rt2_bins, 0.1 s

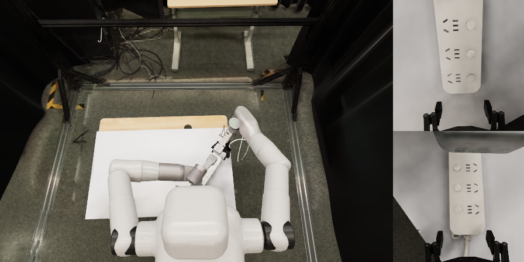R 417 -131 85, -40 30 -86, 60 80 0, 70. L 247 2 81, 1 -1 -100, -60 -80 0, 70. Camera 12 14 1368, 39 -2 -92, -3 -100 0

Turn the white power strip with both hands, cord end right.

0 128 128 128 128 128 128 0 128 128 128 128 128 128 0
